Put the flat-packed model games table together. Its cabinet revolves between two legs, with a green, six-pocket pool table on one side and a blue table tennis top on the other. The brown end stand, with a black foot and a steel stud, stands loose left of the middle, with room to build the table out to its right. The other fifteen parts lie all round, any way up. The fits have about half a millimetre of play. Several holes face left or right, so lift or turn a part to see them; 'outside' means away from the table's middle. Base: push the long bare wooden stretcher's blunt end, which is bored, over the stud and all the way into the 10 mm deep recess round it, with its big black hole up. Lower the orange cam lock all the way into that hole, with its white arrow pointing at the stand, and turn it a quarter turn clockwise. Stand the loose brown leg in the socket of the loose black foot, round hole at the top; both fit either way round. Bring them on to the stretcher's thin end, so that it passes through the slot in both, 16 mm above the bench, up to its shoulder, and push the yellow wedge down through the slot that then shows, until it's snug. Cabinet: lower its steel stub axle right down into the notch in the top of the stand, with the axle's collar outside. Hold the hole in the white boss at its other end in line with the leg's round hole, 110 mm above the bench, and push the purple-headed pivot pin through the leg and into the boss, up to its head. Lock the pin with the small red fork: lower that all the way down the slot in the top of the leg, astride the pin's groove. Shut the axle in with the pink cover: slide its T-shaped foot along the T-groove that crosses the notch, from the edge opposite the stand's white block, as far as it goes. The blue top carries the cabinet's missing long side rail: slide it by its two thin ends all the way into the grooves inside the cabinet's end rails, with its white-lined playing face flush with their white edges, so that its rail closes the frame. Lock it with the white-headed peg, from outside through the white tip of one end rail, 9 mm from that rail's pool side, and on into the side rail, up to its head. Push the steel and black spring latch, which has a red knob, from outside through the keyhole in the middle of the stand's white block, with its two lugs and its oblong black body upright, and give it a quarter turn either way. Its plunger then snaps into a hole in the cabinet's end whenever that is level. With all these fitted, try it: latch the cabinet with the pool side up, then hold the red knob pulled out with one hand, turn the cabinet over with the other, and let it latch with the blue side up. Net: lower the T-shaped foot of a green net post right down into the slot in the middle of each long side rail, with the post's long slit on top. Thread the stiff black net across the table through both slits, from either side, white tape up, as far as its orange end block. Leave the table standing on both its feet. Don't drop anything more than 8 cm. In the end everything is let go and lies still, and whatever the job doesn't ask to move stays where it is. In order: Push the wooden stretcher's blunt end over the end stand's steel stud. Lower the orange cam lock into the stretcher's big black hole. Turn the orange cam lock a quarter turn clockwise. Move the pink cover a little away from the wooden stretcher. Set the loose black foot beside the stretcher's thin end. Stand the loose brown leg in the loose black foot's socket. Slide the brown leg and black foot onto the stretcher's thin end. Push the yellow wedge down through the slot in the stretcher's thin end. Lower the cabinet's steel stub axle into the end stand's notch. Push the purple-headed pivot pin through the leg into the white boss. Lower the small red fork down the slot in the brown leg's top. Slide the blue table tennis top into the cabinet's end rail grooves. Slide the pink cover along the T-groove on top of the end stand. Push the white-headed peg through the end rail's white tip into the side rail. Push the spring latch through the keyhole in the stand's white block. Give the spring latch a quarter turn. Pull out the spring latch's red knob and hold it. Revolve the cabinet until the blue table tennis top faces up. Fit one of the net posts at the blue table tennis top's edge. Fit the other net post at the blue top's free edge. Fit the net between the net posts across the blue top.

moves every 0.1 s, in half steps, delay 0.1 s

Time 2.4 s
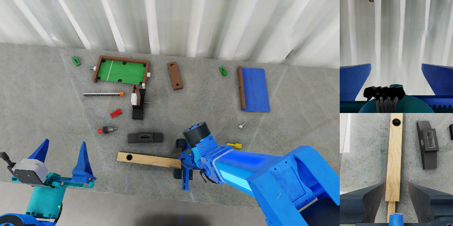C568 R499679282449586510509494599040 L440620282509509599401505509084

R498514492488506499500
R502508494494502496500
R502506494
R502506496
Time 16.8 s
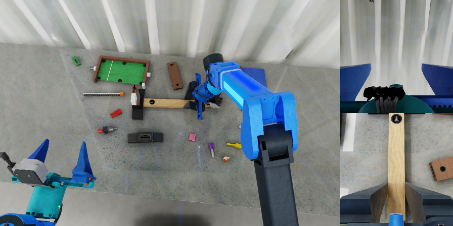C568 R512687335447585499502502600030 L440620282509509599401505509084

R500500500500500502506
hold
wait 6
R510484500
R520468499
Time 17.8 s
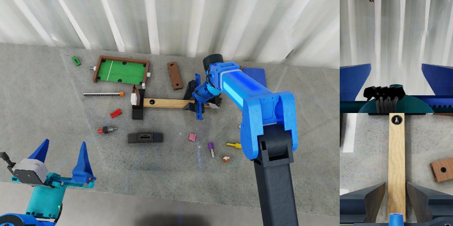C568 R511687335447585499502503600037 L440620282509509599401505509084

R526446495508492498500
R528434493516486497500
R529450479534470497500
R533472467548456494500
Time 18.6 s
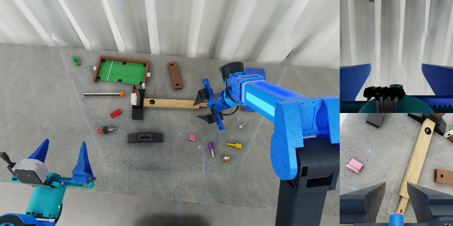C568 R522676323447584510466468588037 L440620282509509599401505509084

R531488473566442493500
R529486471566440495500
R529486473566440495500
R529486473566440495500
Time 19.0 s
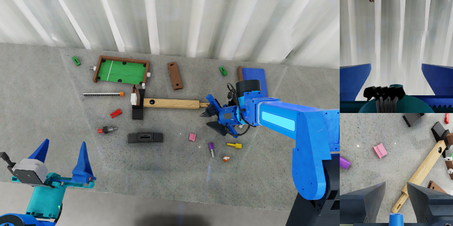C568 R529676314443579522436440549037 L440620282509509599401505509084

R527486471568440495500
R527486469568440495500
R527486469568440495500
R527486467568440495500
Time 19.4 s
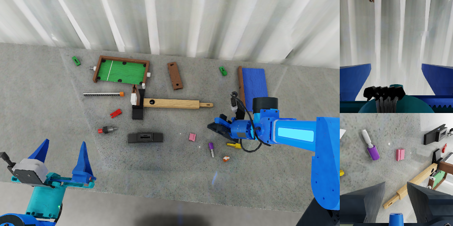C568 R535675306435571528426432501037 L440620282509509599401505509084

R526486465568440495500
R526488463568438495500
R526490461566438495500
R524494455564438495500
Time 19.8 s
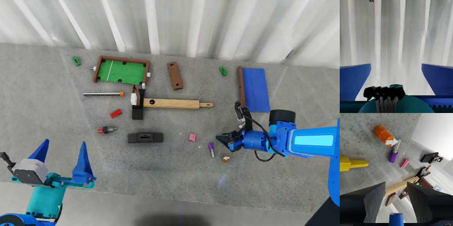C568 R541674299427562529433444451037 L440620282509509599401505509084

R524496453564440497500
R524494453566440497500
R524496455562442497500
R522496455558444497500
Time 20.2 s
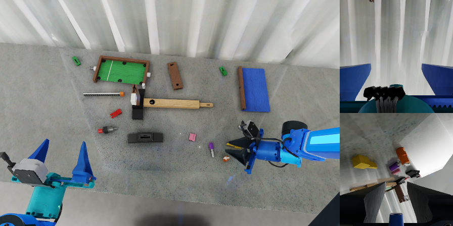C568 R547675290419555522456471415037 L440620282509509599401505509084

R516500461550454500500
R513502467542462500500
R509512478530472501500
R505520484520480499500
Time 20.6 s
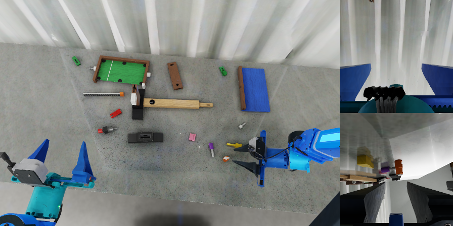C568 R550677284415550516479495402037 L440620282509509599401505509084

R502514490510490500500
R500502496504496502500
R500496500
R498494498
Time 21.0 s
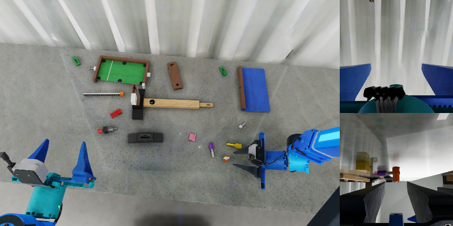C568 R551680283415550514484500401037 L440620282509509599401505509084

R498494498
R498494498
R498494500
R498496502
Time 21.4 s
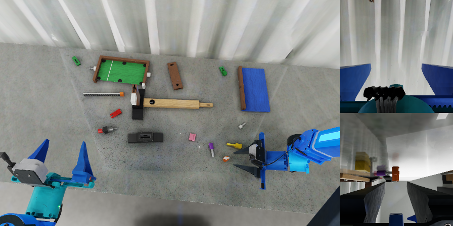C568 R550680283414550514484500401037 L440620282509509599401505509084

R498496502
hold
hold
hold
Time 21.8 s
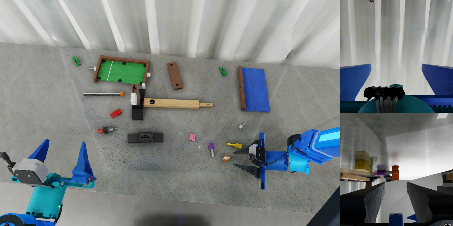C568 R550679283414549514483499401037 L440620282509509599401505509084

R494504502500500500488
R486508503500502500488
R482512505502502500493
R482512505
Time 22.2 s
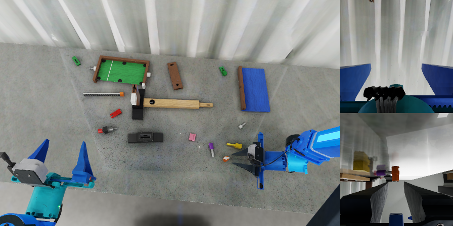C568 R549680283414549515483499401026 L440620282509509599401505509084

R484510507
R486510505
R488510505
R488510503
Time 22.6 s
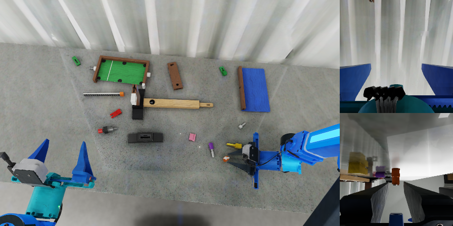C568 R546682284414549515483501402025 L440620282509509599401505509084

R488510503
R492508502
R496506500
R498504500
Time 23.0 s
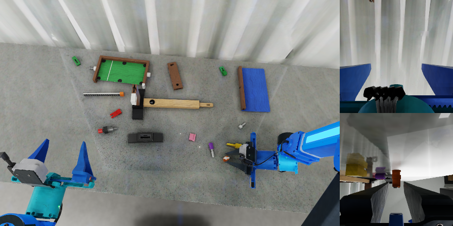C568 R545682284414549515483501402025 L440620282509509599401505509084

hold
hold
hold
hold
R500502500500500500480
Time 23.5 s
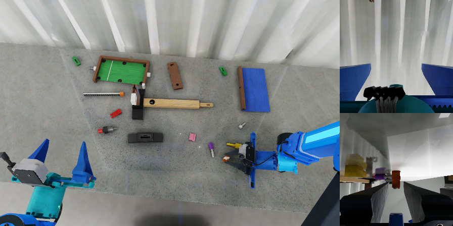C568 R544683284414549515482500402025 L440620282509509599401505509084

R500500500500500500480
R500500500500500500491
R500500500500500500494
R500500500500500500494
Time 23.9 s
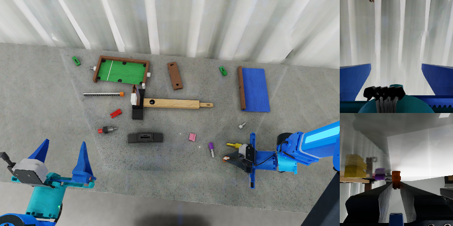C568 R544683284414549515482500402013 L440620282509509599401505509084

R500500500500500500494
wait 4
R500478500
R500458500
R481442515
R461442528
R428454557498504502490
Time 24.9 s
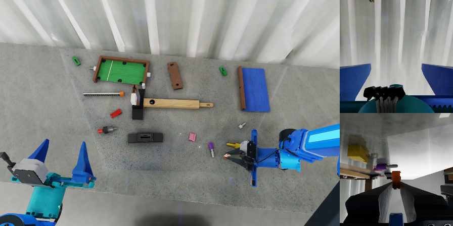C568 R542675286414549515483501401013 L440620282509509599401505509084

R409466578500508502490
R398476591500510504490
R398480597500510504490
R400484600500512504490
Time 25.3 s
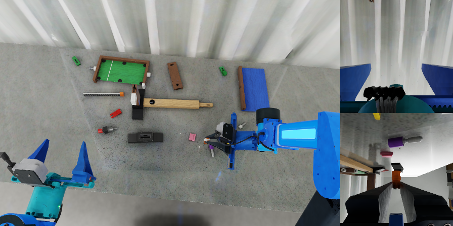C568 R524670298414548516482500402013 L440620282509509599401505509084

R400492600500512502490
R400500598500512502490
R398500599500512502490
R402504594502512500490
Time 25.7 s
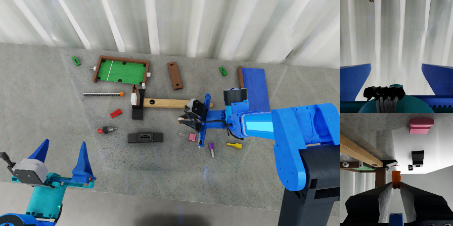C568 R501669317414547519477499403013 L440620282509509599401505509084

R406508592502512500490
R423512579502510502490
R439514567502508502490
R456518552502508500490
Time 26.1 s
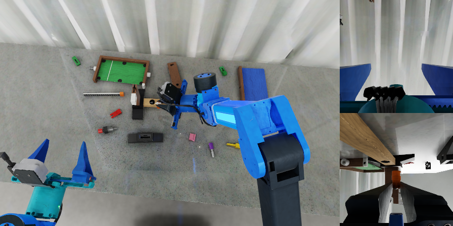C568 R486671330414546522475498403013 L440620282509509599401505509084

R468522541502508500490
R485516525502506498490
R495504514
R501496514506502500490
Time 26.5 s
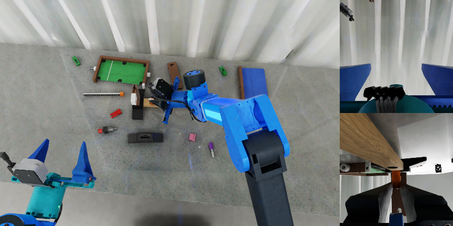C568 R481675334414546523472497404013 L440620282509509599401505509084

R503496514506502500490
R503496512506502500490
R502498510
R502498508
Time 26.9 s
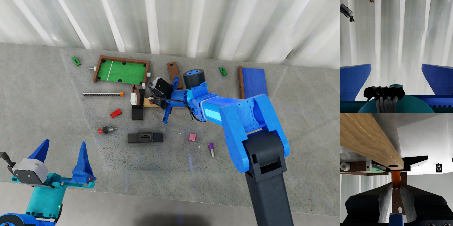C568 R481675335414546524472498404013 L440620282509509599401505509084

R502500506
hold
hold
hold
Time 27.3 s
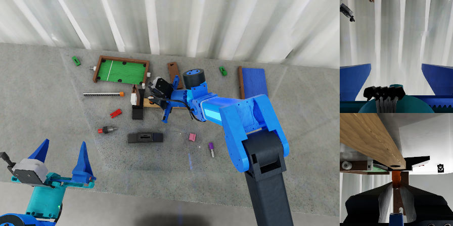C568 R481675336415546525472499404013 L440620282509509599401505509084

hold
R500502502
R500504502498498500490
R502506500498496500490
R504508498498494500490
R502506496
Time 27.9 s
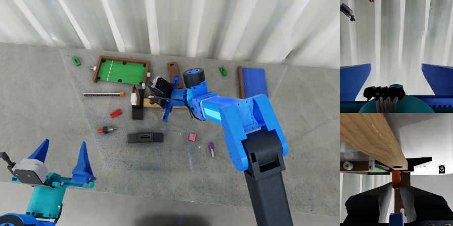C568 R481675337415546524473500404013 L440620282509509599401505509084

R500504494
R498500494
R498500494
R500500496
R500500496
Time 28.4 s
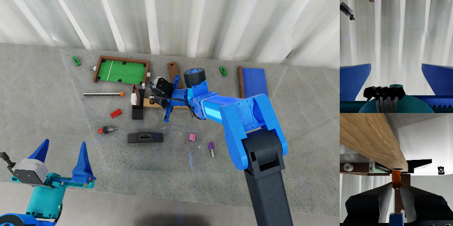C568 R481676337414546523474500404013 L440620282509509599401505509084

R500500496
hold
hold
hold
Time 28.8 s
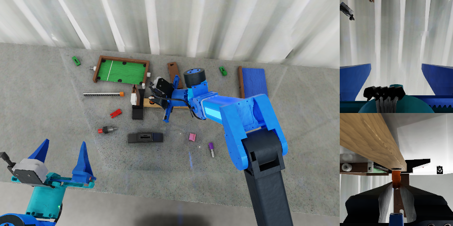C568 R481676336414546522474499403013 L440620282509509599401505509084

R500502500
R498506500
R498508500
R500508500
R500506502
R500508502
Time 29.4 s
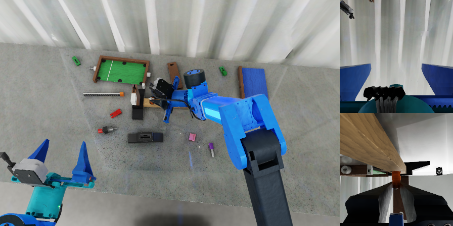C568 R481677336414546522474499403013 L440620282509509599401505509084

R500506502
hold
hold
hold
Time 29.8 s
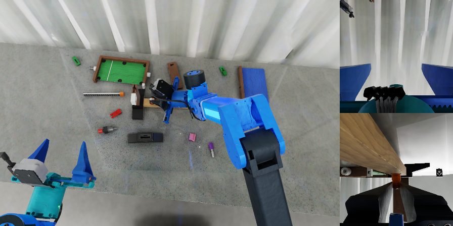C568 R481678336414546522475499403013 L440620282509509599401505509084

R500504502
R500506502
R500506502
R500506500
R500504500
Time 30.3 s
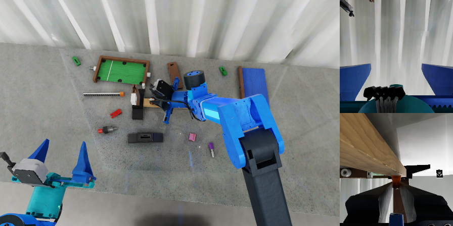C568 R481679336414546522475499403013 L440620282509509599401505509084

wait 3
R500504500
R500506500
R500508500500504500490
R500508500
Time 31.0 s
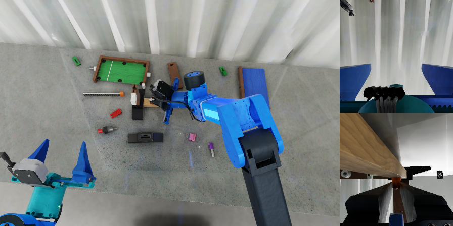C568 R481680336414545523474499403013 L440620282509509599401505509084

R500506502
hold
hold
hold
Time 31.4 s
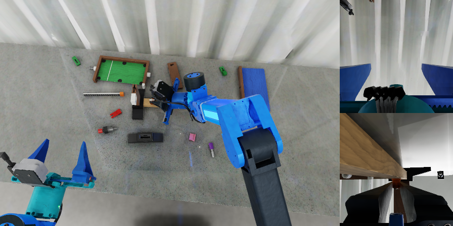C568 R481680336414545523473499404013 L440620282509509599401505509084

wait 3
R500502500498516498490
R500500500498532498490
R500500502498542496490
R500500502496544498490
R500500502496544500490
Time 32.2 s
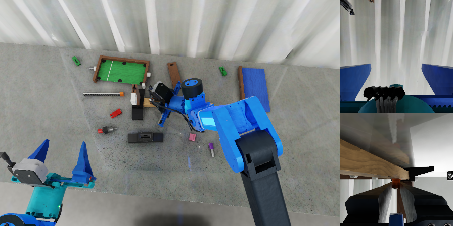C568 R481680336420546539456500410013 L440620282509509599401505509084

R502500502496544502490
R502500502496544502490
R502500502494544500490
R502502502494544500490
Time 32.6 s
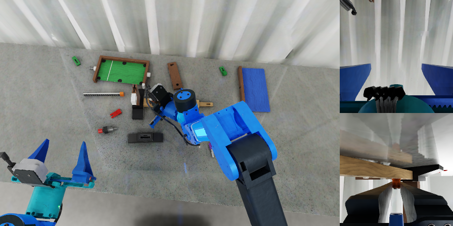C568 R481680337433546559433499425013 L440620282509509599401505509084

R504502500496544500490
R504500498496544502490
R504502498494544502490
R504502498496528502490
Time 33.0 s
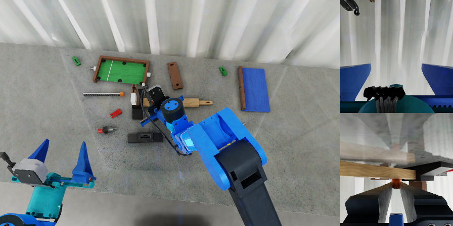C568 R481680337455547576414498450013 L440620282509509599401505509084

R504502496496512500490
R502502496
R502502496
R502502496
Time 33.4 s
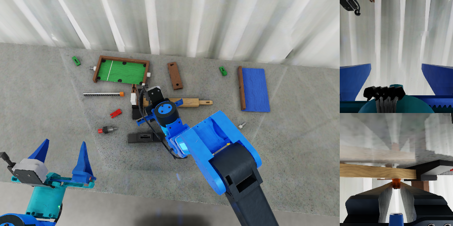C568 R481680337459547578411497455013 L440620282509509599401505509084

R502502496
R502502496
hold
hold
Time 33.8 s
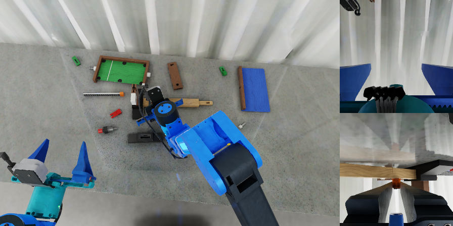C568 R481680337459548578411497455013 L440620282509509599401505509084

hold
hold
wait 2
R500502500500500500514
R500502500500500500508
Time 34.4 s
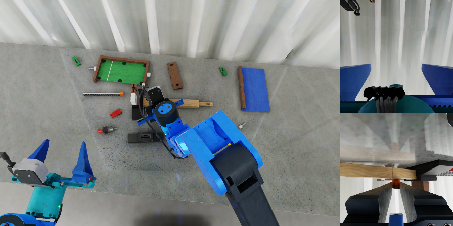C568 R481680337459548578411497455014 L440620282509509599401505509084

R500500500500500500505
R496492506
R498492506
R498492504
R498494504
R498494504
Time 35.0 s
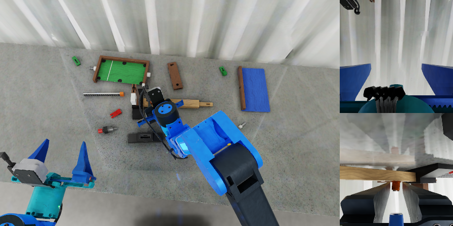C568 R481681336459549577411497454021 L440620282509509599401505509084

R498496502
hold
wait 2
R498498502500486500500
R498498502502472500500
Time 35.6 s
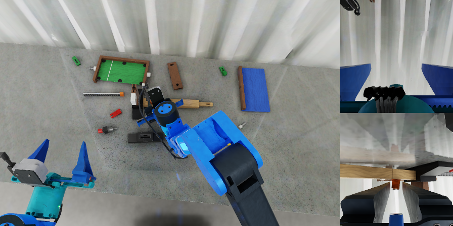C568 R481681337458548577412497453021 L440620282509509599401505509084

R498500502502462498500
R498502498502458498500
R494504494502456498500
R494506490502456496500
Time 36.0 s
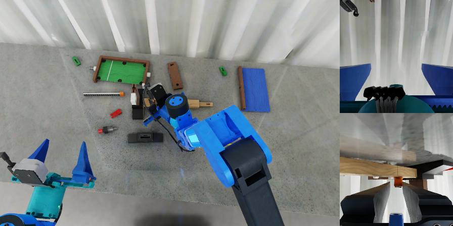C568 R481680338442547567424497436021 L440620282509509599401505509084

R496506490502456496500
R496506490502456496500
R495508488500456498500
R498508490500456498500
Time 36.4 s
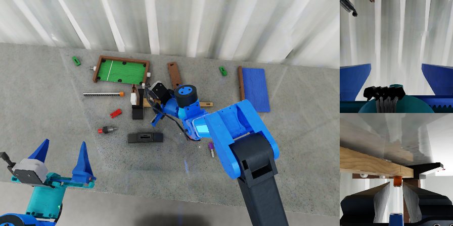C568 R480679338425546548446499416021 L440620282509509599401505509084

R497508488500456498500
R497508486500456496500
R499508486498472498500
R501510486498486498500
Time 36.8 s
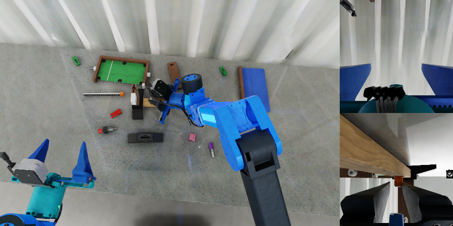C568 R480679338416546529467500406021 L440620282509509599401505509084

R500510490
R498506494
R498502494
R498504494
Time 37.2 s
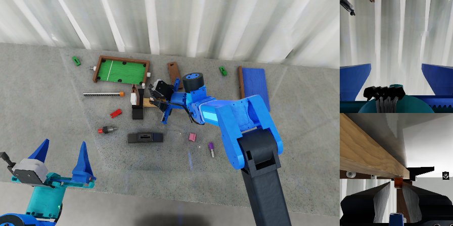C568 R481680337416546528468500405021 L440620282509509599401505509084

R498504494
R498502496
hold
hold
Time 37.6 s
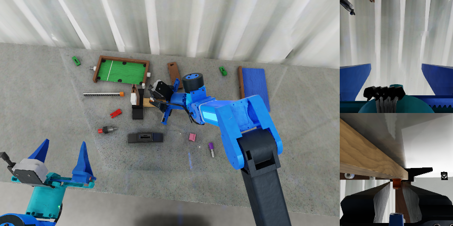C568 R481680337416547527469500405021 L440620282509509599401505509084

hold
R500500500500500500485
R500500500500500500485
R500500500500500500493
R500500500500500500494
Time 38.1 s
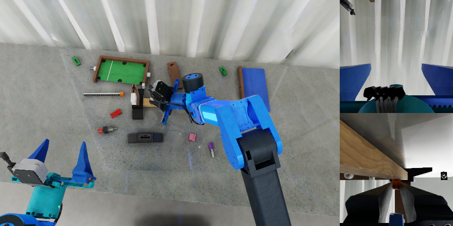C568 R481680336416547527469500405013 L440620282509509599401505509084

R500500500500500500494
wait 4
R496500500498516500490
R494502502496530500490
R494502504496540500490
R498502504496544500490
R500500504496544500490
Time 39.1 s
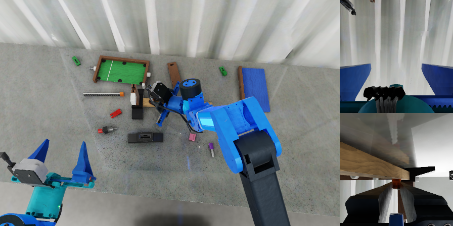C568 R480680337421547540454499411013 L440620282509509599401505509084

R500500504496546500490
R504500508496546500490
R504500508496546502490
R506500508496546502490
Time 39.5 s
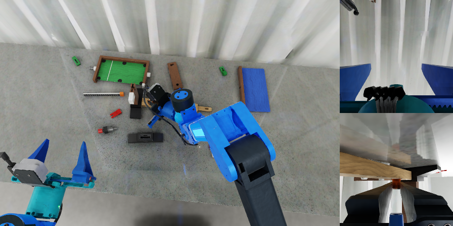C568 R479680337434547558433498426013 L440620282509509599401505509084

R508500508498548500490
R508502506498548500490
R510502506498548500490
R512500503498532500490
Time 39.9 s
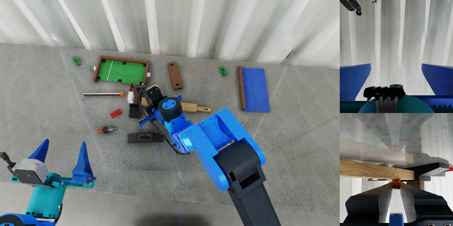C568 R479680337451548573416497446013 L440620282509509599401505509084

R512502503498516500490
R510502502498506500490
R508502502
R508502502
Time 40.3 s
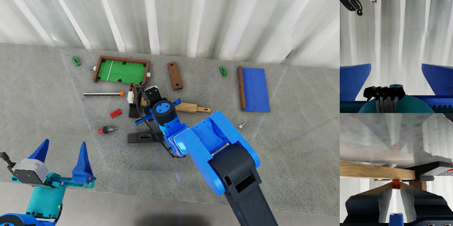C568 R479680337457548577412497453013 L440620282509509599401505509084

R508502500
R506502500
R506502500
R506502500
R504502500
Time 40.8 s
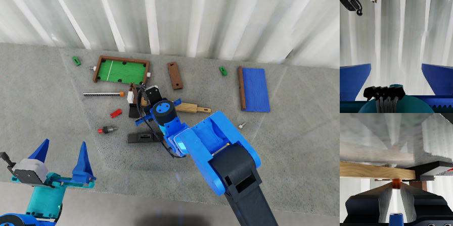C568 R479680337458548577411496454013 L440620282509509599401505509084

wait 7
R502500502500502500514
R502500500500502500510
R502500500500500500506
R496498500
R494496500
